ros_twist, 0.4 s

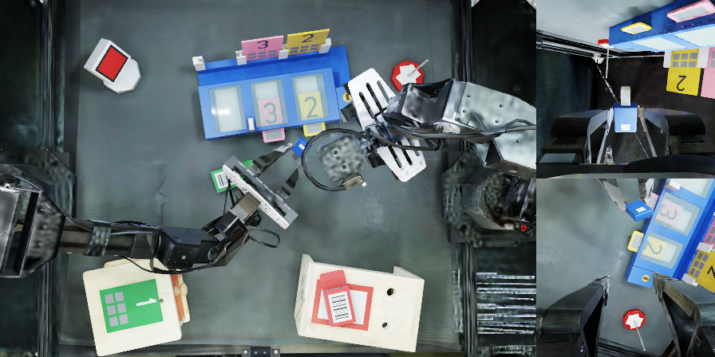R 96 -144 226, 1 26 -97, 85 50 15, 42. L 74 -63 137, 71 -67 -24, 67 74 -7, 25. Camera -1 1 853, 5 -2 -100, 0 -100 2

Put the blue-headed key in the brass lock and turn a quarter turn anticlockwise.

right_twist: {linear: {x: 0.000, y: 0.000, z: 0.000}, angular: {x: 0.00, y: 0.00, z: 0.00}}
right_gripper: {position: 0.042}
left_twist: {linear: {x: 0.017, y: -0.067, z: 0.026}, angular: {x: -0.02, y: -0.39, z: -0.37}}
left_gripper: {position: 0.014}
